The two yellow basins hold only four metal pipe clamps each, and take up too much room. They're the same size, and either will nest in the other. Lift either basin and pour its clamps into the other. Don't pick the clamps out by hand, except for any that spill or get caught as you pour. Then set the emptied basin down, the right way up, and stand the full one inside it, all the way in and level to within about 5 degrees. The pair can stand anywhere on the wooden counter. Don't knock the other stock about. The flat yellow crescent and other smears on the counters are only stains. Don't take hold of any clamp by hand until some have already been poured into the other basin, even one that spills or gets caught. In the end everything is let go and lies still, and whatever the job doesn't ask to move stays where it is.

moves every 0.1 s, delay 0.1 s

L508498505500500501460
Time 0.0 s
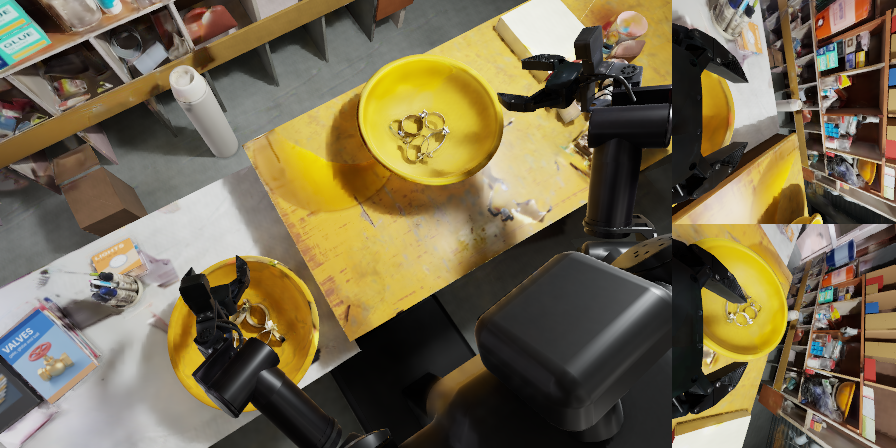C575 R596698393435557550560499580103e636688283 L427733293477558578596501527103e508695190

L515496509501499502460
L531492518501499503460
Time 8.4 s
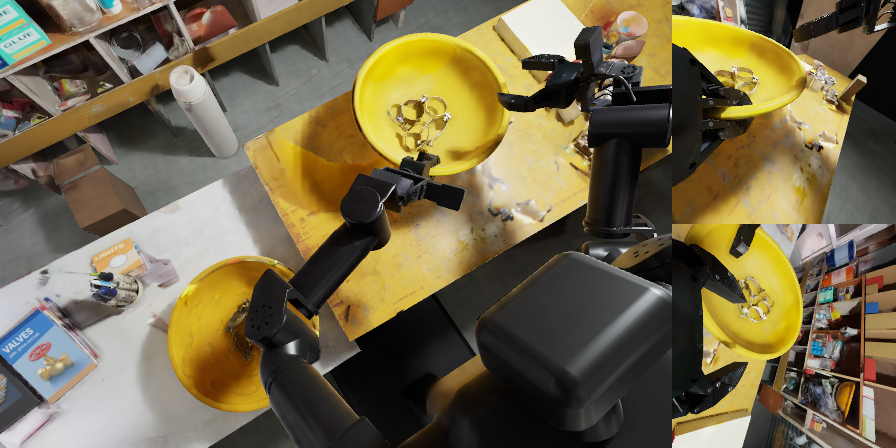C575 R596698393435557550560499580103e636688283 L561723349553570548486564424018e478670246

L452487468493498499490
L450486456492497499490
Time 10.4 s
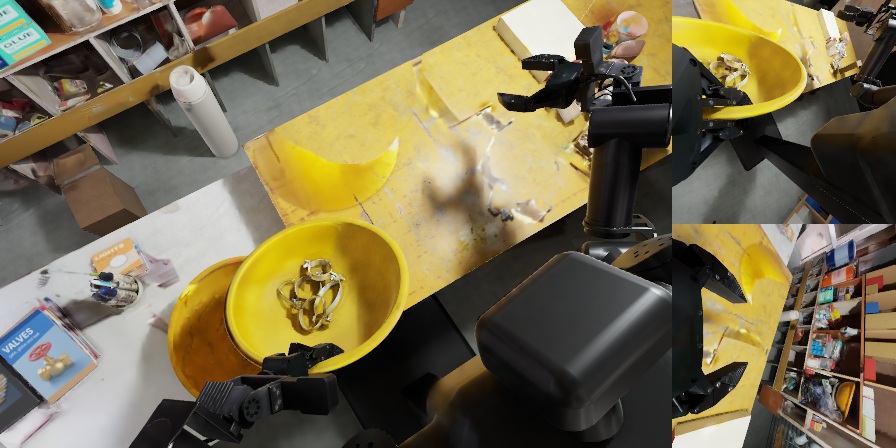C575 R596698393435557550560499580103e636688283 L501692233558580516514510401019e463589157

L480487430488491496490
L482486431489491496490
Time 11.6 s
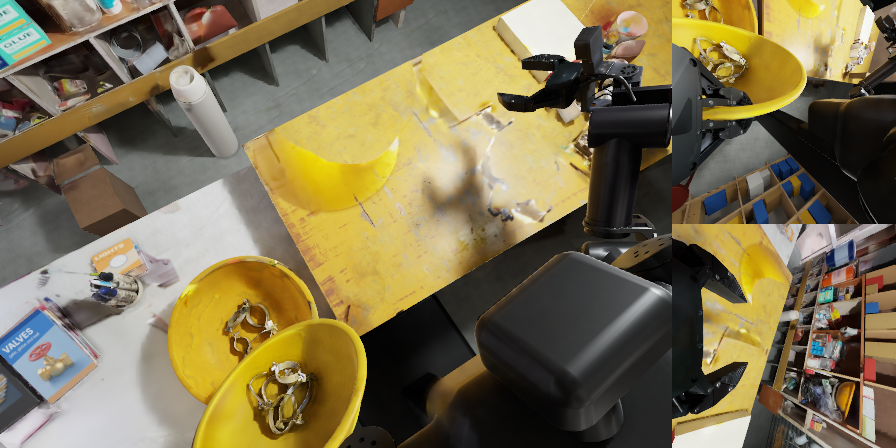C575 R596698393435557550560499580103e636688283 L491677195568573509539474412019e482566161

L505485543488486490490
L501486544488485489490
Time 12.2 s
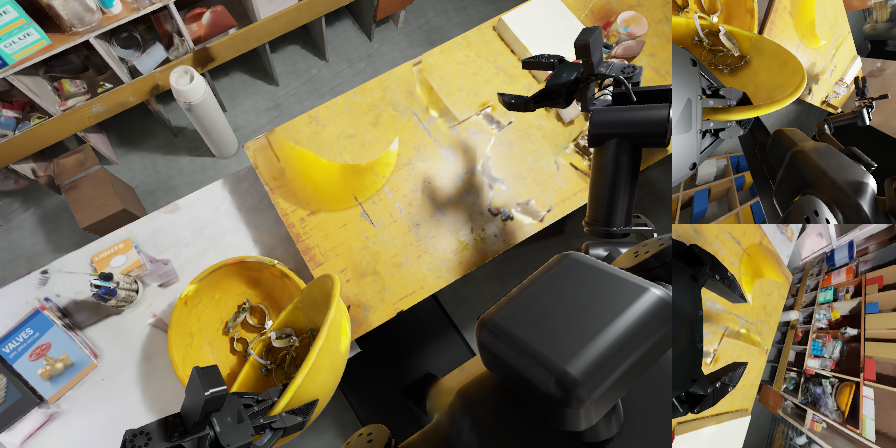C575 R596698393435557550560499580103e636688283 L490669225578559520555449434018e473561181

L481493534492485488490
L478494530493485488490e482511511
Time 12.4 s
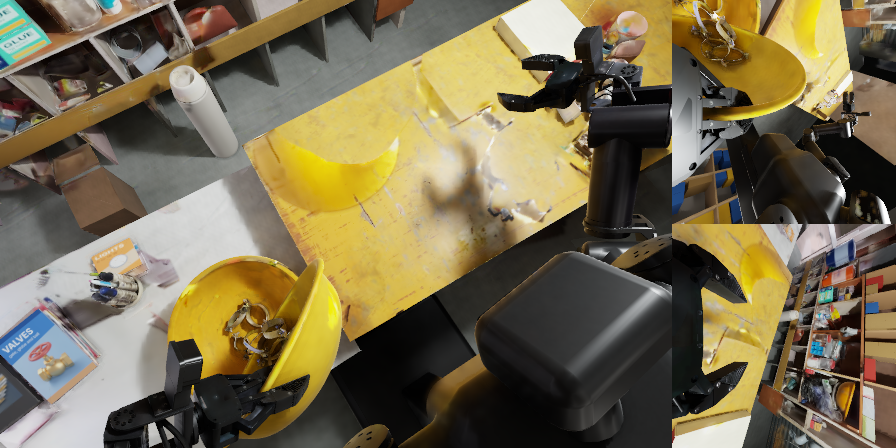C575 R596698393435557550560499580103e636688283 L487667234580554526558441444018e470562186

L475495527493484487490e482513507
L472495524495483487490
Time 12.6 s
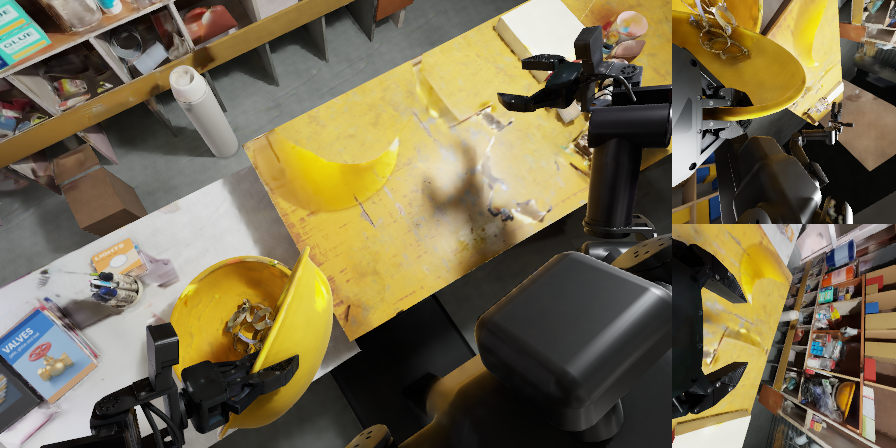C575 R596698393435557550560499580103e636688283 L482666241581549533559435453017e467564188

L470496522496484487490
L468498515496483487490
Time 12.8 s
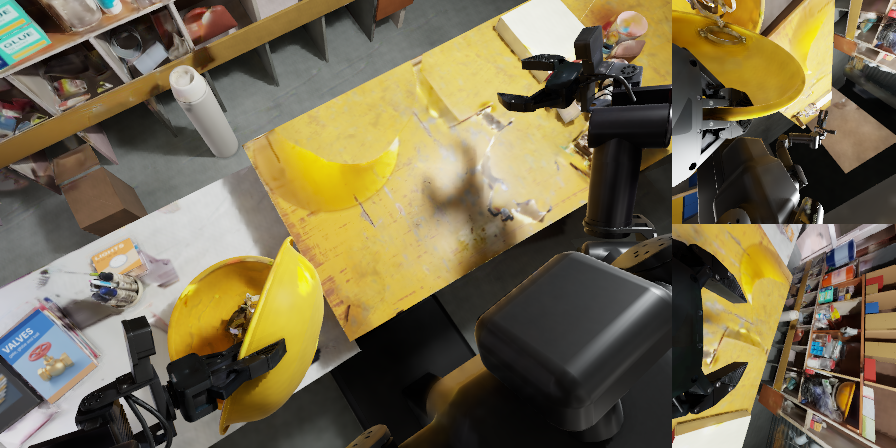C575 R596698393435557550560499580103e636688283 L477665246580543541558429461017e463567189

L467499511497483487490
L467501505498483487490e485519493
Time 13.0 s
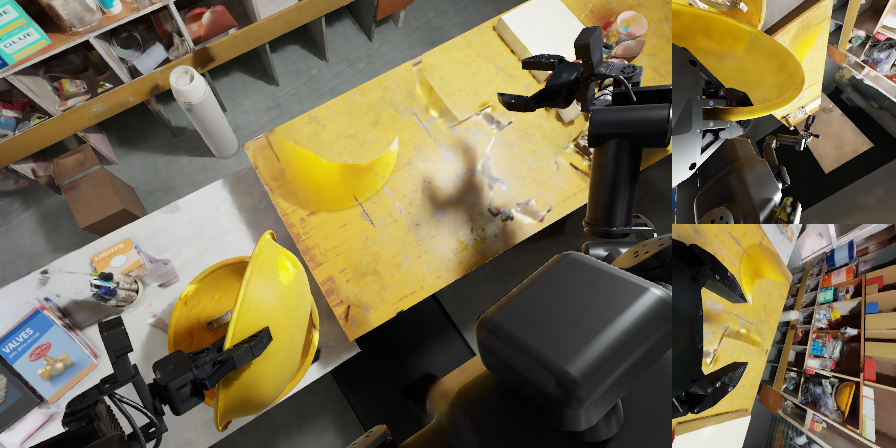C575 R596698393435557550560499580103e636688283 L470664250578537550556423469018e460570189

L467501502498483487490e486519490
L472501498499485488490
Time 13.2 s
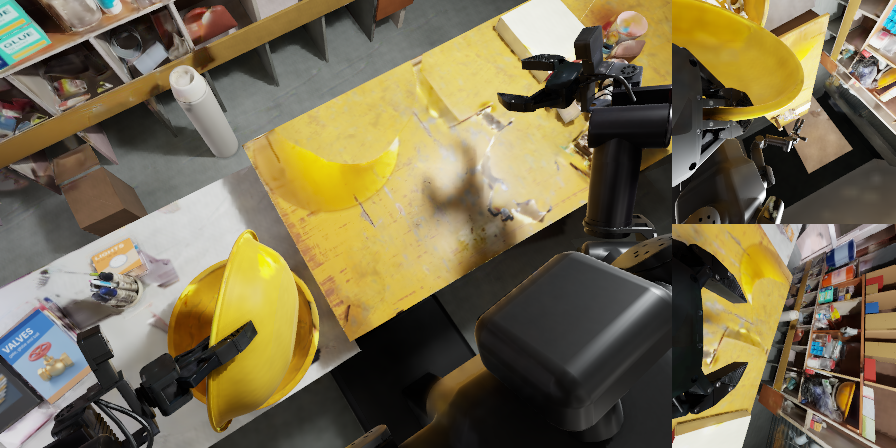C575 R596698393435557550560499580103e636688283 L462665252573530561552418478017e457574188

L475500497500487490490
L482501494500490492490
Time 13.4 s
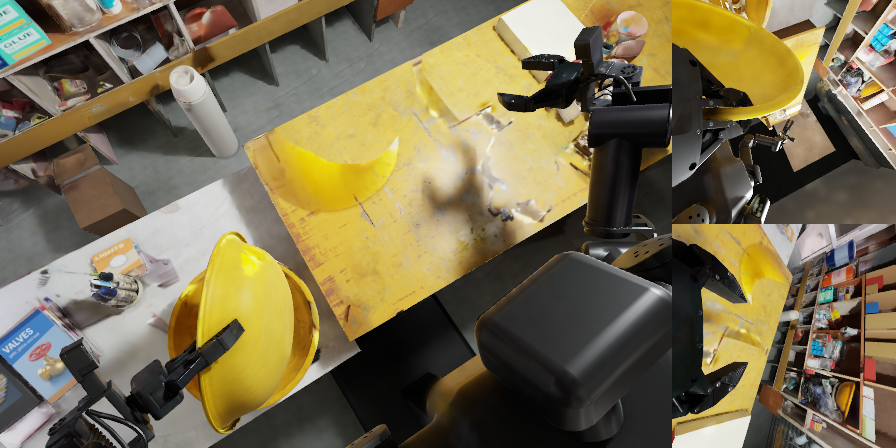C575 R596698393435557550560499580103e636688283 L458665253570527566550416481017e456577186

L487500494500493494490
L493499495500496496490
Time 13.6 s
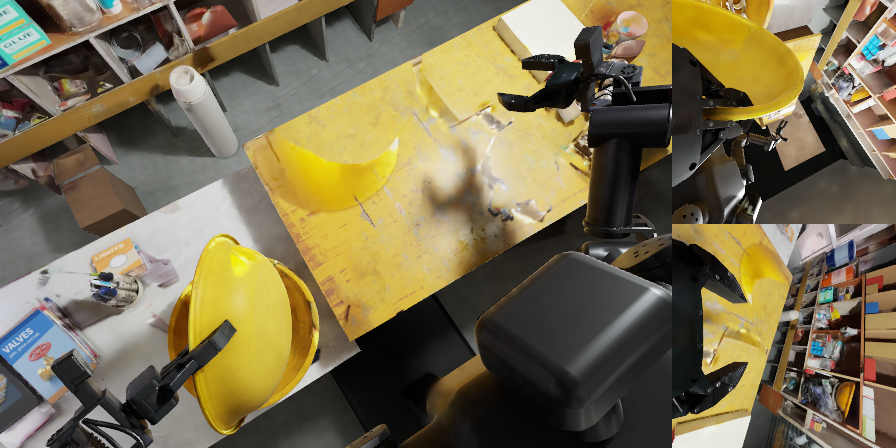C575 R596698393435557550560499580103e636688283 L455665252567524570548414483017e455578185

L497498495500498497490
L498498496
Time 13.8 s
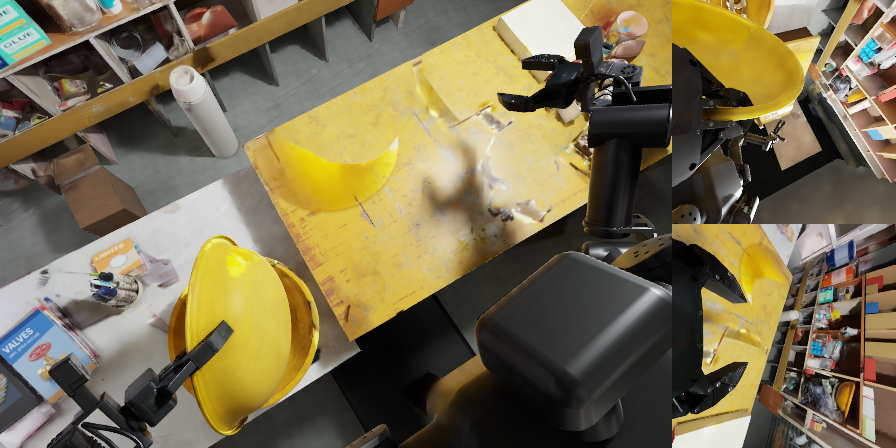C575 R596698393435557550560499580103e636688283 L455666252567523571547413484017e454579185

L498497496
L498497497
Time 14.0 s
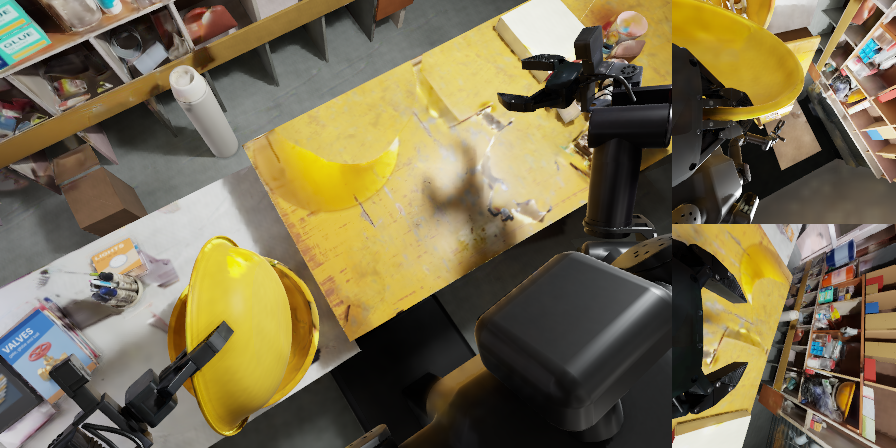C575 R596698393435557550560499580103e636688283 L455666252567523571547413484017e454579185

L498497497
L498499497
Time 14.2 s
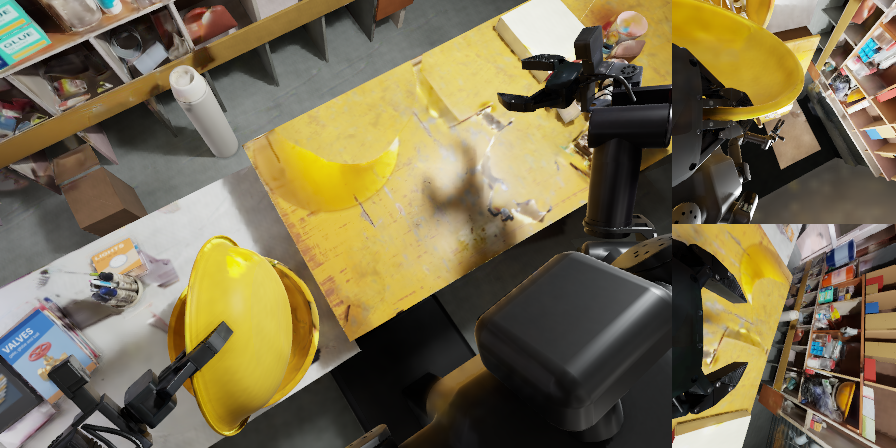C575 R596698393435557550560499580103e636688283 L455665252567522571546413484017e454579185

L499500498
hold
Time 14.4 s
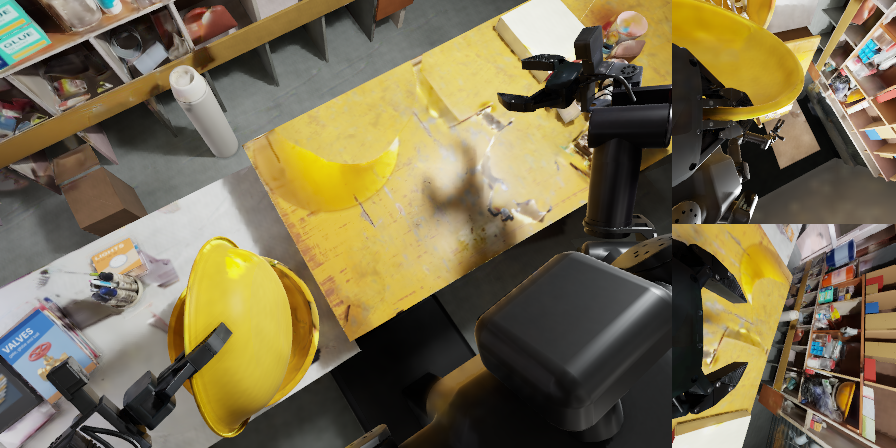C575 R596698393435557550560499580103e636688283 L454665251566522572546412484017e454579185

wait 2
L502499501499502503490
L505499503499504506490
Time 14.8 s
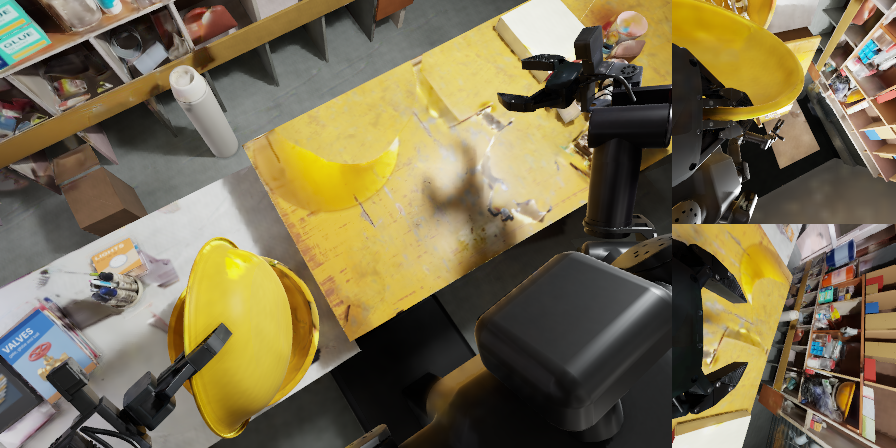C575 R596698393435557550560499580103e636688283 L454665251566522571546412485017e454579185

L510498507500508510490
L514497510501510512490
